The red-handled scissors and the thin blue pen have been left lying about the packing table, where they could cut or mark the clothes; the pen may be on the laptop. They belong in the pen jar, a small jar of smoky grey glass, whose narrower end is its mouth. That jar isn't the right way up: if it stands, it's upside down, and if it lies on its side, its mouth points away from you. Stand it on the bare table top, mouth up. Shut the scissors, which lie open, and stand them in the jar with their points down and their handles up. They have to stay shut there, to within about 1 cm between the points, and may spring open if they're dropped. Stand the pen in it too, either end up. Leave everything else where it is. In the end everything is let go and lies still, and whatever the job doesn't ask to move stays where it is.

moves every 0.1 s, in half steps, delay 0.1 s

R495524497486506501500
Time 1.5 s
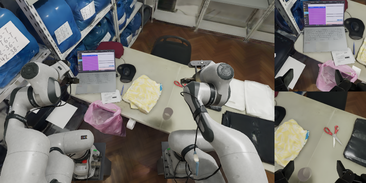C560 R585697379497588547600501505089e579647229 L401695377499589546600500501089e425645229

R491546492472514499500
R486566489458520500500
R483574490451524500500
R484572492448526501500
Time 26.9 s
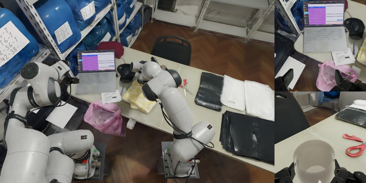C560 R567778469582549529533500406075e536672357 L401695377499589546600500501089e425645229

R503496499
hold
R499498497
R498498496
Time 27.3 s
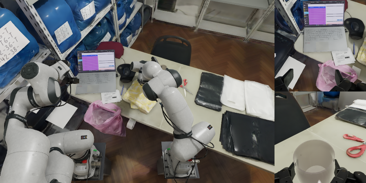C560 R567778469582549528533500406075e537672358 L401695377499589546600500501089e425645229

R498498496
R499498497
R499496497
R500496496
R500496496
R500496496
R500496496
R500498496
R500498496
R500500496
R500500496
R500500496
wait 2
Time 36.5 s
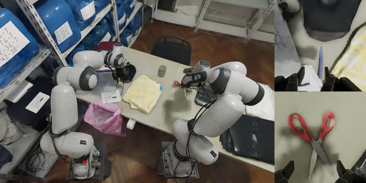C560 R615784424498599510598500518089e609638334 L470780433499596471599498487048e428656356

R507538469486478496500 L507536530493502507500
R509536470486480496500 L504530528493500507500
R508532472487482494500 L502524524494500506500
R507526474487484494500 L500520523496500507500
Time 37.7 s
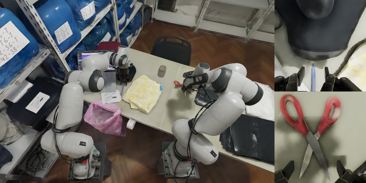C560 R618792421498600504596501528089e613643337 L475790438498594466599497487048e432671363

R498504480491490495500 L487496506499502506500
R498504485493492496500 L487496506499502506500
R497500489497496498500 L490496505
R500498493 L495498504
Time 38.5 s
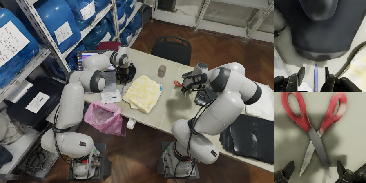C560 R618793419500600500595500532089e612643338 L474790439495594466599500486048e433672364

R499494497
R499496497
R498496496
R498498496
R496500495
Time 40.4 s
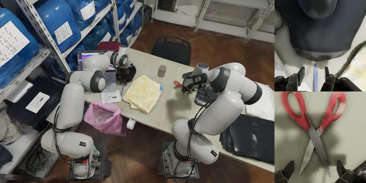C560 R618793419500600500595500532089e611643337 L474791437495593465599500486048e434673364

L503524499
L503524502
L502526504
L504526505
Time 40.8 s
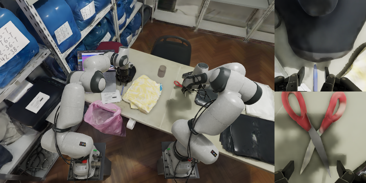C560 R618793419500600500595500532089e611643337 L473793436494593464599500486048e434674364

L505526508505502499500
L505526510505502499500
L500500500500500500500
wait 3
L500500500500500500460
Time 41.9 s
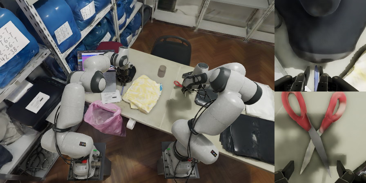C560 R618793419500600500595500532089e611643337 L473793437494593464599501486020e434674364

L505504496500500500485
L503504495500500500494
L502504497500500500495
L502504497500500500495
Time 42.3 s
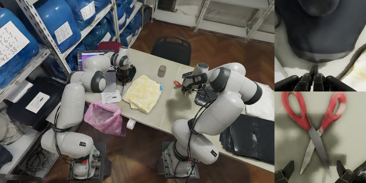C560 R618793419500600500595500532089e611643337 L473793436494593464599501486005e434673364

L502504497
L502504497
L502504497
L502504497
L502504497
L502504497
L502504497
L502504497
L502504497
L502504497
L502504497
L502504497
L503478495
L504452490501500498495
L528414501514500497495
L550376510524500496495
L578358517538500495495
L595356521546500493495
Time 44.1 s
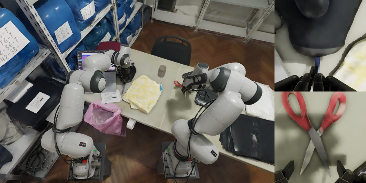C560 R618793419500600500595500532089e611643337 L478785439494595470599501486005e435668361

L602370520553502495495
L600384521555502494495
L596400523557502495495
L591408527557502495495
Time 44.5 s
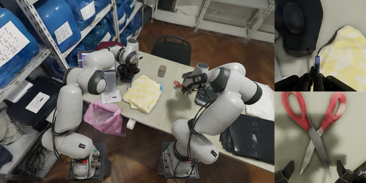C560 R618793419500600500595500532089e611643337 L496766444499600495599501485005e439655353

L589414531557502495495
L590416534557502495495
L583424532553502495495
L577430528548502494495
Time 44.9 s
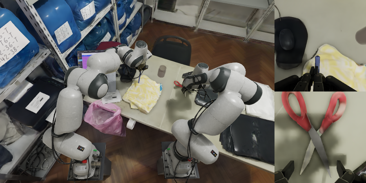C560 R618793419500600500595500532089e611643337 L515753450502597526599502484005e445649345

L566440526543502496495
L562444529541500494495
L564444530542500493495
L562448529539502493495
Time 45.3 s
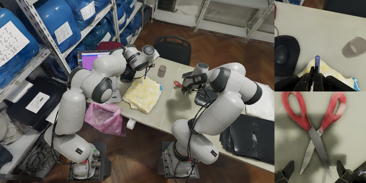C560 R618793419500600500595500532089e611643337 L525747454504590543599504484005e450648341

L568448530539502493495
L576450532540502492495
L574454536537502492495
L584460539540504492495
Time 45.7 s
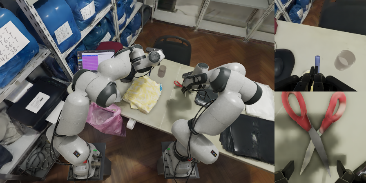C560 R618793419500600500595500532089e611643337 L536739457506579561599505484005e457649337

L590466545543504491495
L583472544540504492495
L591478544540504492495
L590480545540504492495
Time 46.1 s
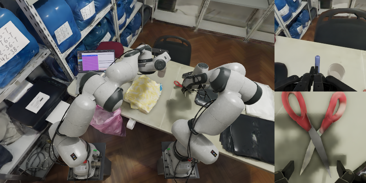C560 R618793419500600500595500532089e611643337 L547734461508565575599506484005e464653335

L588484544537506492495
L567490536527506493495
L557502533523506493495
L546510533520504494495
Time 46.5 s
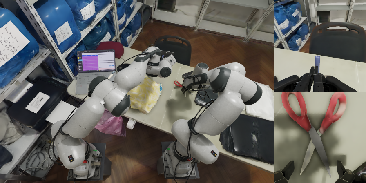C560 R618793419500600500595500532089e612643337 L557733464510554584599506484005e471660333

L540514531518504494495
L537516527515504495495
L535514524513506494495
L530512520512506496495
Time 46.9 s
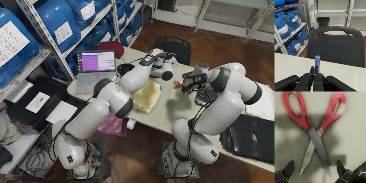C560 R618793419500600500595500532089e612643337 L560735466510548587599506485005e475666334

L528510519512506496495
L526510518512504496495
L526510516510504495495
L521508515508504495495
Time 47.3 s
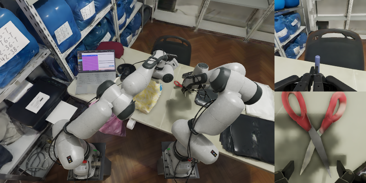C560 R618793419500600500595500532089e612643337 L563736467512543589599506484005e477670334

L515506514507504497495
L509504512
L504502512
L505502510
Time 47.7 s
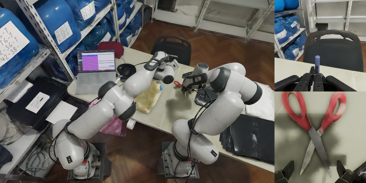C560 R618793419500600500595500532089e612643337 L565737468512542590599506484005e478672334

L504502509
L505502508
L503504507
L501504505
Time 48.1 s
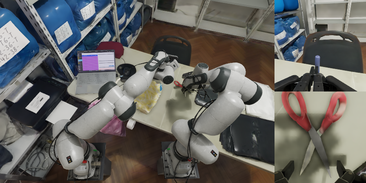C560 R618793419500600500595500532089e612643337 L565737468513540591598506483005e478673334

L500502504
hold
hold
hold
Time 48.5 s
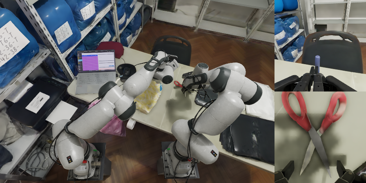C560 R618793419500600500595500532089e612643337 L565737469514540591598505483005e478674335

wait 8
L499522502
L501544503
L502566504
L507578507
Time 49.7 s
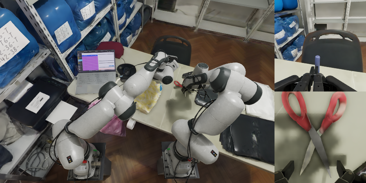C560 R618793419500600500595500532089e612643337 L565740469514541590598505483005e478675335

L511580509
L513576513
L515572514
L517570515
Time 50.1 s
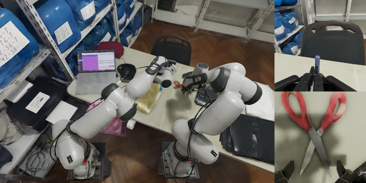C560 R618793419500600500595500532089e612643337 L565754469513542590598506483005e479684337

L515558514
L514548511
L513534510
L509524508
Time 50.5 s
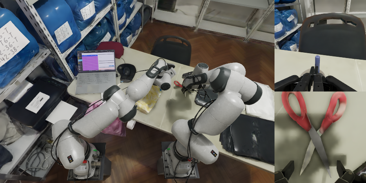C560 R618793419500600500595500532089e612643337 L566762470514542590598506482005e479691339

L507512507
L506504506
L506498506501498498519
L504496505501498498519
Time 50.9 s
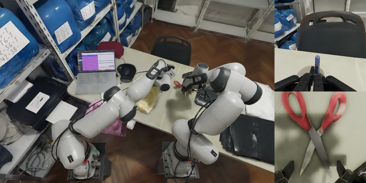C560 R618793419500600500595500532089e612643337 L567765470514542590598505482005e479694340

L503498502501498498519
L502502501500498500509
L500506500
L499506502
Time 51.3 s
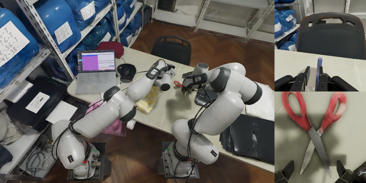C560 R618793419500600500595500532089e612643337 L567764471515541590598505482024e479694340

L497502501
hold
hold
hold
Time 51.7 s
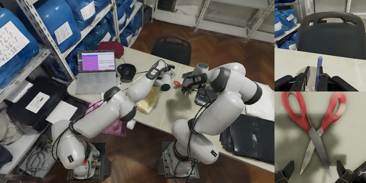C560 R618793419500600500595500532089e612643337 L567765471514541590598504483024e479695340

hold
L498476492
L498454485
L478428468495498501500
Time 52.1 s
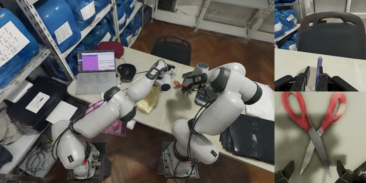C560 R618793419500600500595500532089e612643337 L568764471514541590598504483024e479693340

L455408451489496503500
L428418433481496505500
L411434420474496505500
L401456409469496505500
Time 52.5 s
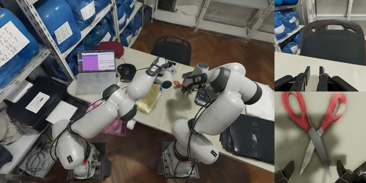C560 R618793419500600500595500532089e612643337 L565752469512542590599504485024e479683337

L396474401466496505540
L397486393463498503540
L399490389464498501540
L400490387463498499540
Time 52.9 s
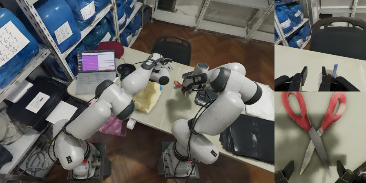C560 R618793419500600500595500532089e612643337 L551746461507553584599506488045e474663331

L402488388463498499540
L403486389463498499535
L402486391466498498526
L401484393468498499516
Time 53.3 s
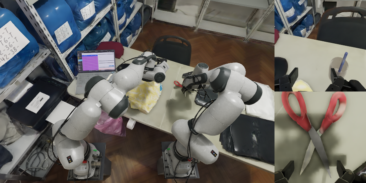C560 R618793419500600500595500532089e612643337 L541745453505563577599505490078e468651328

L401486393468498499507
L402486391468498499500
L401484393471496498500
L400484395471496498500
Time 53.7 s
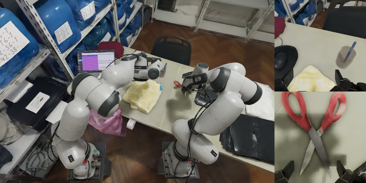C560 R618793419500600500595500532089e612643337 L529743443503573568600503492089e458640325

L400484395471496498500
L400484395469496500500
L399482396471496501500
L402482396472496499500
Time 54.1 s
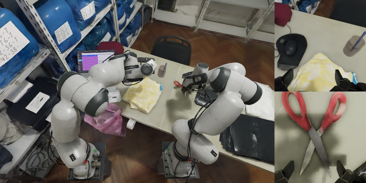C560 R618793419500600500595500532089e612643337 L517742434502582557600502494089e448632321

L404482397474496500500
L404484397475496499500
L404484399475496499500
L404484399473496498500
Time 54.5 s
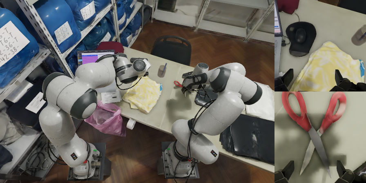C560 R618793419500600500595500532089e612643337 L503740423500589545600501497089e437626314

L410486405476498497500
L430486422482498498500
L441488429485498498500
L449490434487498499500
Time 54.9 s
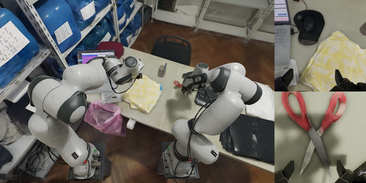C560 R618793419500600500595500532089e612643337 L493738415500594535600501499089e430622309

L453492439488500497500
L456494445489500498500
L460494450491498499500
L466492456494498499500
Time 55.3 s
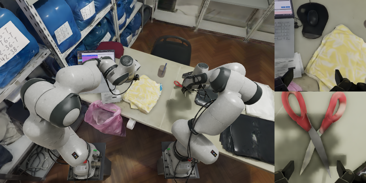C560 R618793419500600500595500532089e612643337 L489738411500595530600500499089e427621306

L469492458494498499500
L472494462494498499500
L471494463494498499500
L471494463
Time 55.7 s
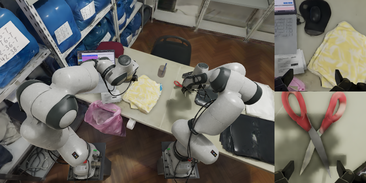C560 R618793419500600500595500532089e612643337 L486738408500596527600500500089e425620304

L475494468
L480494471
L483494473
L485496475
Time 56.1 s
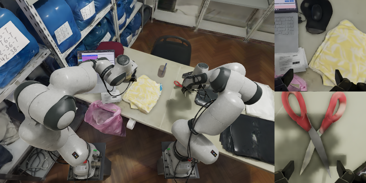C560 R618793419500600500595500532089e612643337 L484738407500596527600500501089e424620303

L486496477
L487496478
L491496485
L496496491
